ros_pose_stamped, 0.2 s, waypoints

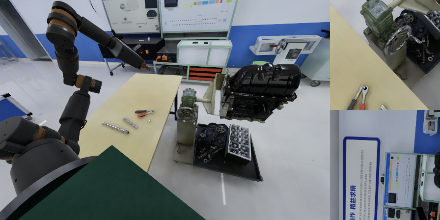R 107 -494 620, 99 1 15, 15 -1 -99, 72. L 461 420 445, 71 -17 -68, -37 -92 -15, 72. Base. Head 35 43. Camera 92 32 625, 59 46 -66, 57 -82 -6
right_pose: {position: {x: 0.1071, y: -0.4942, z: 0.6202}, orientation: {x: -0.468, y: 0.457, z: -0.535, w: 0.535}}
right_gripper: {position: 0.0720}
left_pose: {position: {x: 0.4607, y: 0.4201, z: 0.4449}, orientation: {x: 0.893, y: -0.202, z: 0.401, w: 0.006}}
left_gripper: {position: 0.0720}
base: {forward: 0.0000, left: 0.0000, turn_left: 0.000}
head: {pan: 0.610, tilt: 0.750}

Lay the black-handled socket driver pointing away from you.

right_pose: {position: {x: 0.1072, y: -0.4942, z: 0.6202}, orientation: {x: -0.467, y: 0.457, z: -0.535, w: 0.535}}
left_pose: {position: {x: 0.4860, y: 0.4287, z: 0.4022}, orientation: {x: 0.903, y: -0.249, z: 0.349, w: 0.022}}
base: {forward: -0.0001, left: 0.0000, turn_left: 0.000}
head: {pan: 0.608, tilt: 0.749}
